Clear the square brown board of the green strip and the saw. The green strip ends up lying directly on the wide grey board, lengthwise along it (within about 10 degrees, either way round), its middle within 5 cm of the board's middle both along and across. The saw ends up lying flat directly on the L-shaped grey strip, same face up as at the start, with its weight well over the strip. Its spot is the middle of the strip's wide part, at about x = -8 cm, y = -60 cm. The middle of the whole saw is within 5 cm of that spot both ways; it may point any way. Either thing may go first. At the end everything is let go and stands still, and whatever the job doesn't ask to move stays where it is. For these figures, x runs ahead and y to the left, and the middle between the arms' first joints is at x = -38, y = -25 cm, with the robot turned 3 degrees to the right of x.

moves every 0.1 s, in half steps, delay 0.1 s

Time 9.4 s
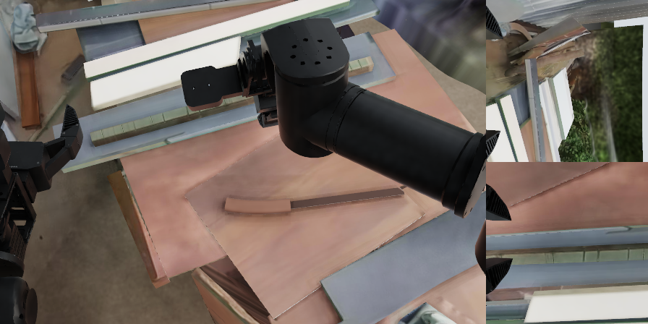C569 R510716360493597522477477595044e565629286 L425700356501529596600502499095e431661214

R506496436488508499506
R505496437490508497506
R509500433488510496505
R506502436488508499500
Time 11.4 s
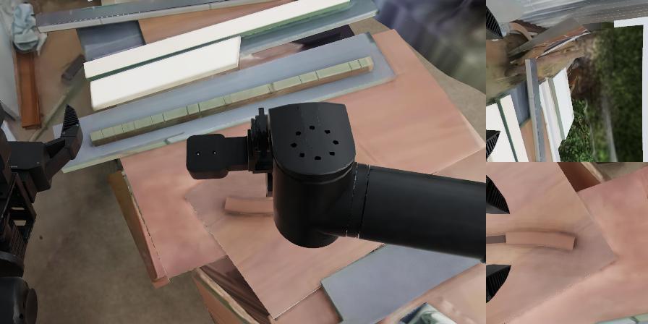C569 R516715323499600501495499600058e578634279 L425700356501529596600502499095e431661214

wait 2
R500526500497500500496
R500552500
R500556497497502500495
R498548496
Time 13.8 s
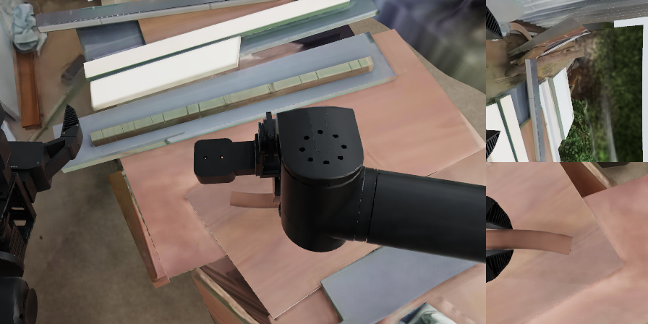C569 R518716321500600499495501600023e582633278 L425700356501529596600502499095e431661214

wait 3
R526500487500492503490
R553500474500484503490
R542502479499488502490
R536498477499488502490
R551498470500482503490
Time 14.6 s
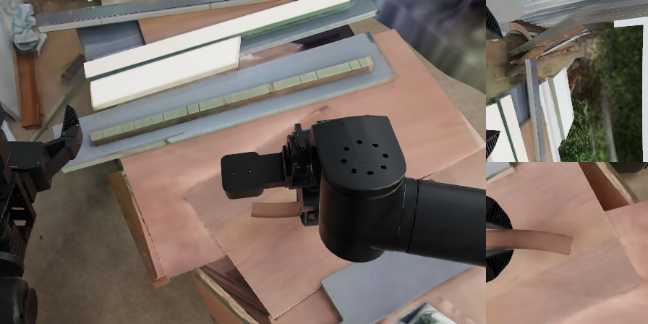C569 R527716316498600499485501599022e592631274 L425700356501529596600502499095e431661214

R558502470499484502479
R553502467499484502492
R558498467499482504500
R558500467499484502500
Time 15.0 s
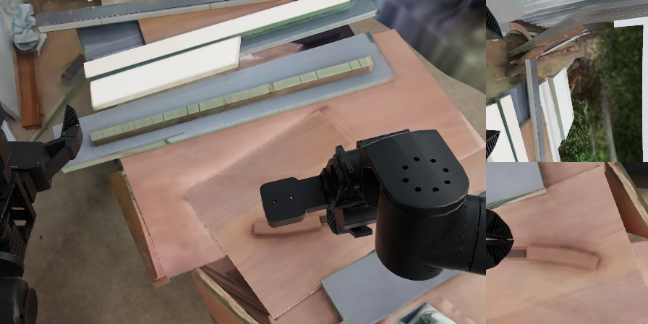C569 R540716310497600499472500596000e603627269 L425700356501529596600502499095e431661214

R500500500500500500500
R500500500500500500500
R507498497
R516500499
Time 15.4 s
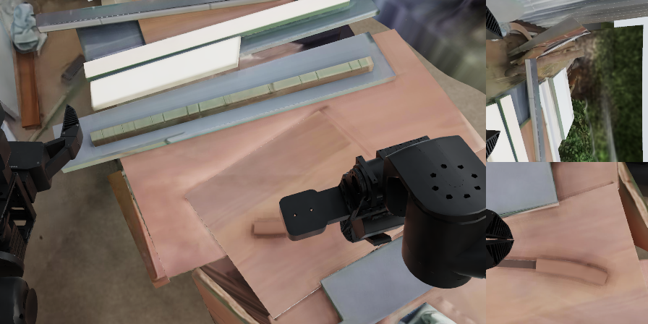C569 R544716309498600499470501596000e607626266 L425700356501529596600502499095e431661214

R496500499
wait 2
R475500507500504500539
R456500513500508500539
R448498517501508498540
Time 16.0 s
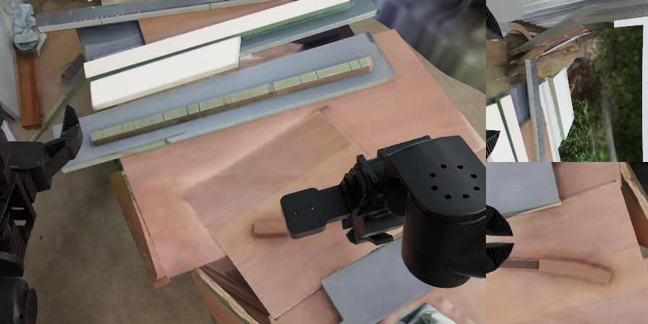C569 R541715310498600499472501596017e606626267 L425700356501529596600502499095e431661214

R460500515501508498532
R465500512500506500521
R479500509501504498511
R481500509
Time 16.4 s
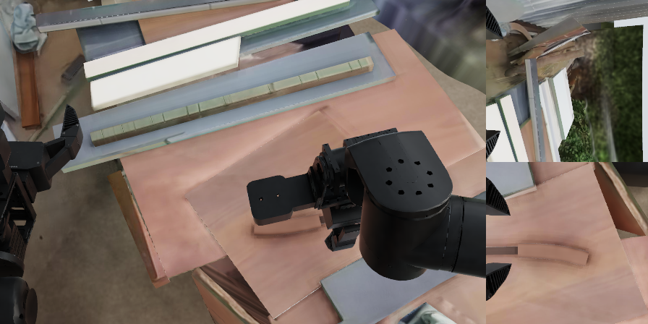C569 R532715313498600500477500597057e598630271 L425700356501529596600502499095e431661214

R484502506498504499500
R487502505
R489500505
R489500505501502498500
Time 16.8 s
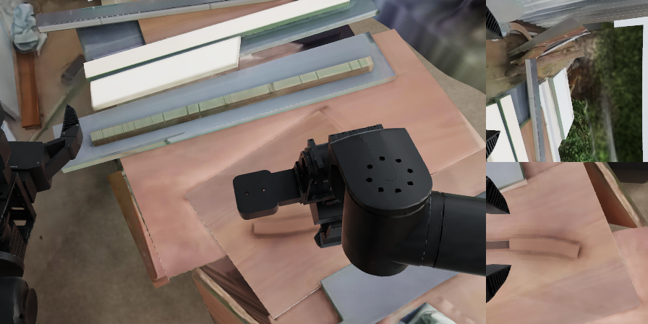C569 R529715314498600499479500598057e594631273 L425700356501529596600502499095e431661214

R489500505
R489502502500502500500
R493502503
R496500502
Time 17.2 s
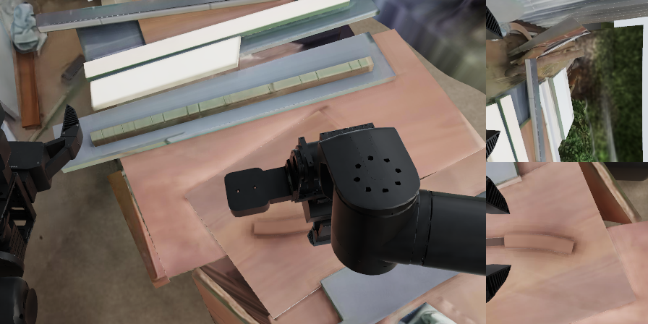C569 R527715314499600500480500598057e592632274 L425700356501529596600502499095e431661214

hold
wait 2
R500524503500504497496
R502548504
R504554498498502499495
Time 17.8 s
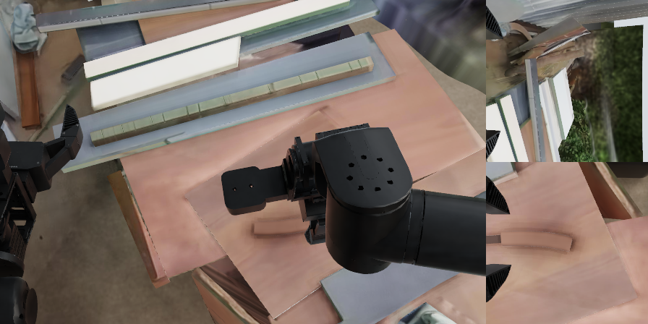C569 R526720315500600501481499598055e590634273 L425700356501529596600502499095e431661214

R505548496
R501536498
R502530497
R501516498498502499460
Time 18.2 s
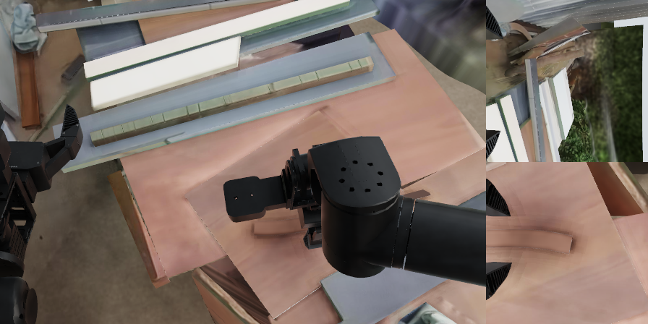C569 R527727315500600500482500598052e588636272 L425700356501529596600502499095e431661214

R500506497498502499460
R498500499500500500460
R501500498500500500476
R501500498500500500478
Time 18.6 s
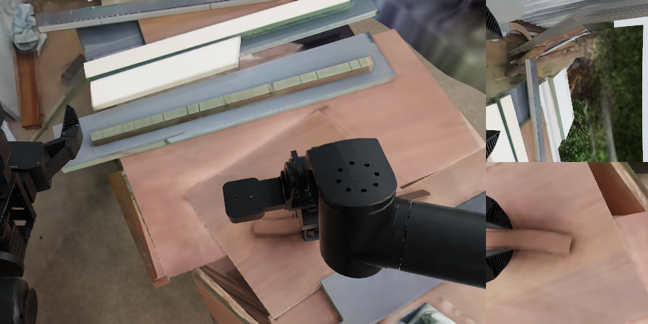C569 R527728315500600499482501598023e588637272 L425700356501529596600502499095e431661214

R503500500500500500478
R502500501500500500478
R501478498
R501456498
R510442500
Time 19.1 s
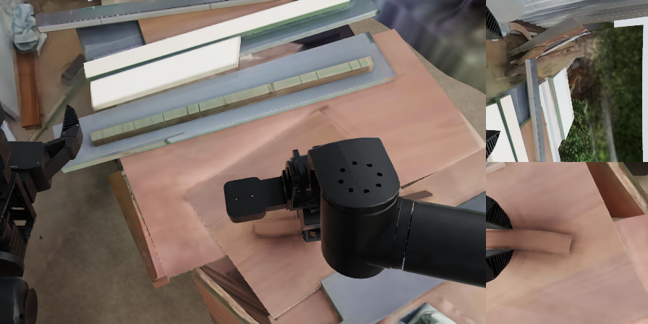C569 R527725315500600499483501598023e589636272 L425700356501529596600502499095e431661214

R519438494
R513462495
R500488500
hold
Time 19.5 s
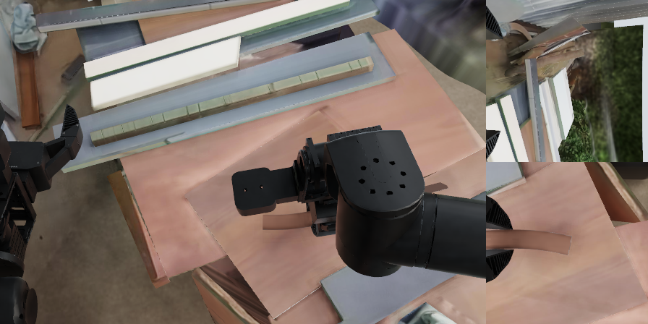C569 R529716314500600499482501598023e595632272 L425700356501529596600502499095e431661214

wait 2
R528498488500492500490
R555498475500484503490
R556500473499488502490
R550498472499488502490
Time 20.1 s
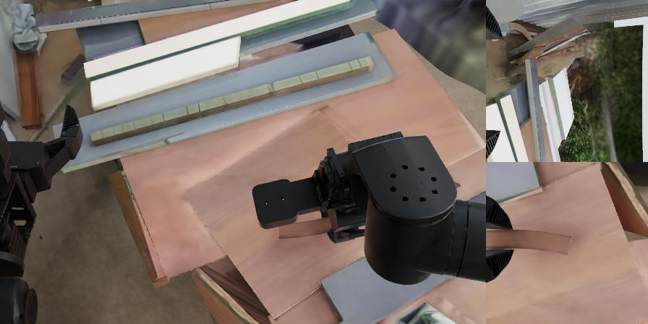C569 R538716310500600499475501597023e603628268 L425700356501529596600502499095e431661214

R555496471500484503490
R568498467499484502490
R542498479499490502490
R541500480499490502490
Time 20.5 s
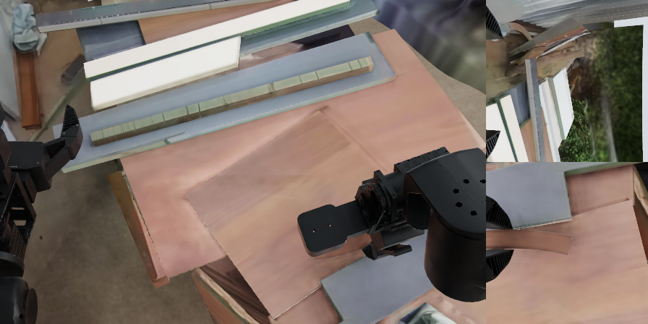C569 R549716305499600499466500594023e614622261 L425700356501529596600502499095e431661214

R551498473500484503490
R564500472499486502490
R538500481499490502490
R529508486
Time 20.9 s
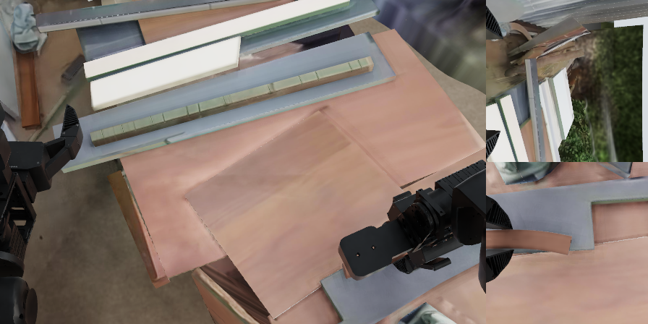C569 R559716300497600498457500590023e620616255 L425700356501529596600502499095e431661214

R525514486500496500490
R528516485
R523514489500498500490
R517512490
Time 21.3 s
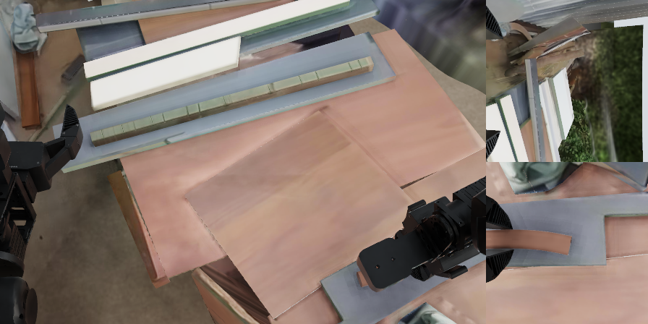C569 R563718298497600499455499589023e623614253 L425700356501529596600502499095e431661214

R510514493
R505514493
R501514496
R500514497
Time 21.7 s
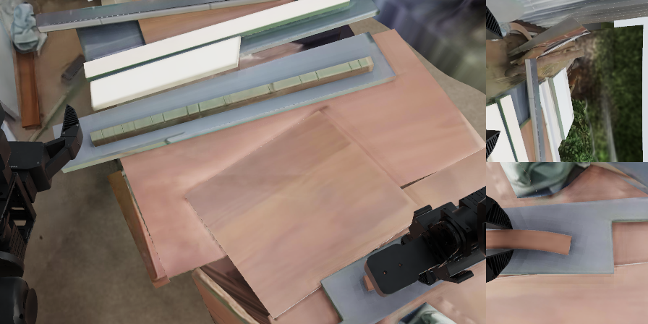C569 R565721298497600499455500589023e623614252 L425700356501529596600502499095e431661214

R500514497
R501512496
R500508497
R501504498
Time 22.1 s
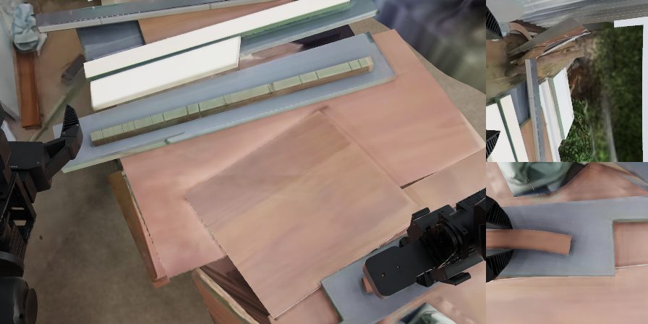C569 R565723297497600499455500589023e622615252 L425700356501529596600502499095e431661214

hold
hold
R500502497499500502522
R500502497499500502522
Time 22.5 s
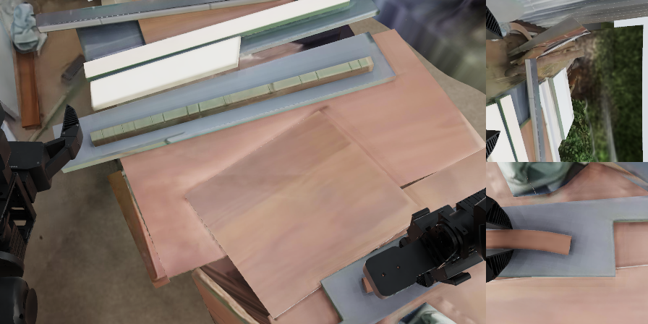C569 R565723297497600499455500589024e622615252 L425700356501529596600502499095e431661214

R501500498500500500519
R502500501500500500508
hold
hold
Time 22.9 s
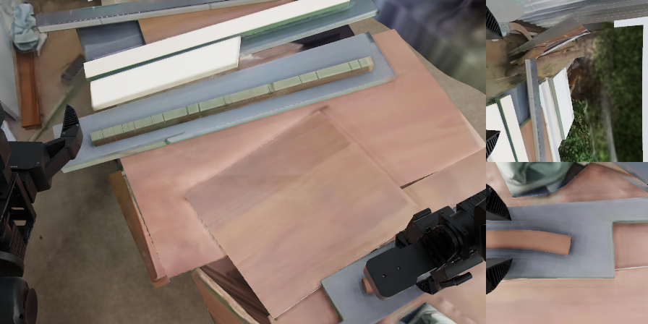C569 R565723297497600499455500589043e623615252 L425700356501529596600502499095e431661214

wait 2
R500472500
R500446500
R497424505502500501520
R495416504502500501520
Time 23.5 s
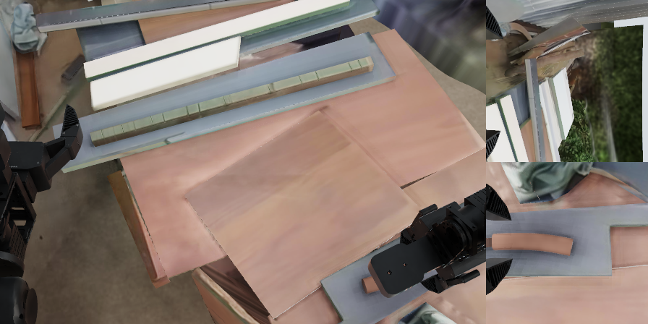C569 R565716297497600498455501589046e624612251 L425700356501529596600502499095e431661214

R497414505503500500540
R497418505502498501536
R495452504502498501526
R497484505503500500512
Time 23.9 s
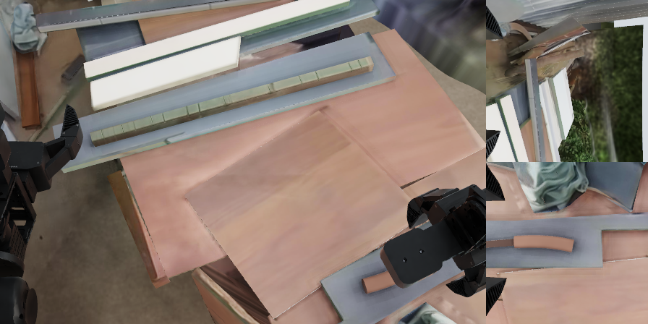C569 R565699297497600498454500589091e628604249 L425700356501529596600502499095e431661214

hold
hold
hold
hold
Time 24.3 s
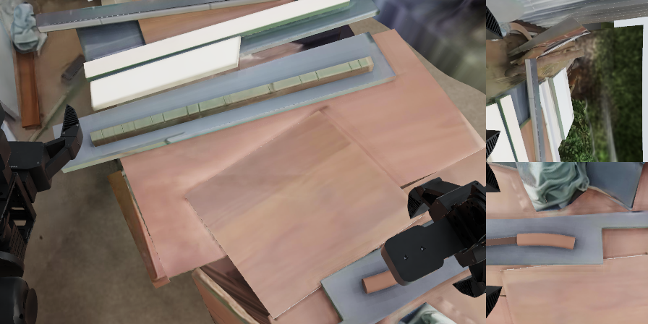C569 R565699297497600499455500589095e628604249 L425700356501529596600502499095e431661214

hold
hold
hold
hold
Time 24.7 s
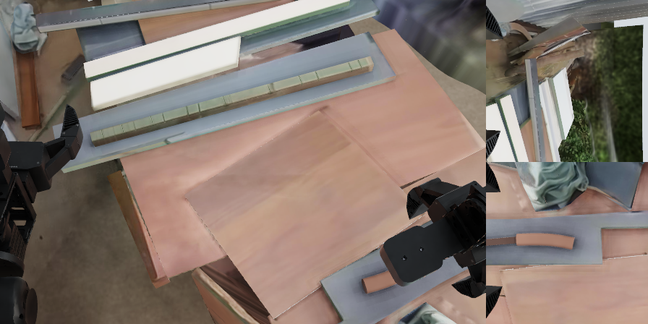C569 R565699297497600499455500589095e628604249 L425700356501529596600502499095e431661214

hold
hold
hold
hold
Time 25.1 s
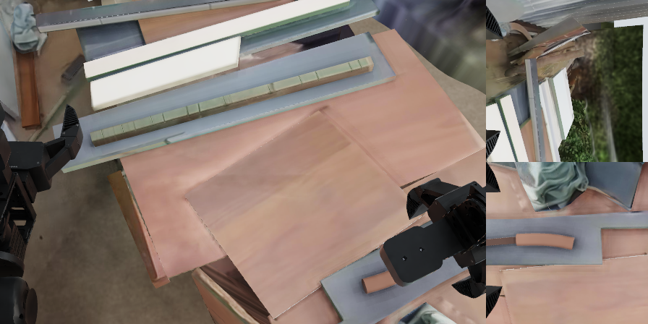C569 R565699297497600499455500589095e628604249 L425700356501529596600502499095e431661214

hold
hold
hold
hold
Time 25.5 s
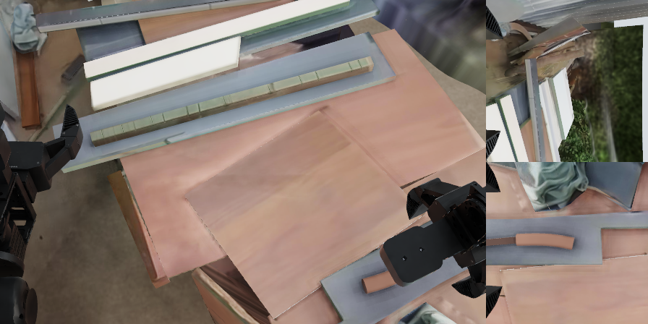C569 R565699297497600499455500589095e628604249 L425700356501529596600502499095e431661214

done
